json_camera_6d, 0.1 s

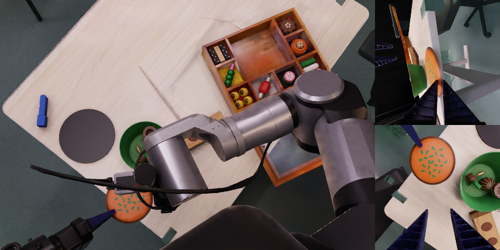R -51 134 1023, -17 27 95, -10 -96 26, 41. L -178 208 1084, 75 -37 55, -36 47 80, 11. Camera 1105, 0 -27 -96
{"right": {"position": [-0.051, 0.134, 1.023], "rotation": [-0.981, 0.051, -0.189, -0.099, -0.962, 0.256], "gripper": 0.041}, "left": {"position": [-0.178, 0.208, 1.084], "rotation": [0.555, 0.803, -0.216, -0.364, 0.469, 0.805], "gripper": 0.011}}

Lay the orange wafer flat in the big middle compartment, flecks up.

{"right": {"position": [-0.051, 0.134, 1.023], "rotation": [-0.981, 0.051, -0.189, -0.099, -0.962, 0.256], "gripper": 0.040}, "left": {"position": [-0.177, 0.210, 1.085], "rotation": [0.555, 0.801, -0.223, -0.364, 0.476, 0.800], "gripper": 0.000}}
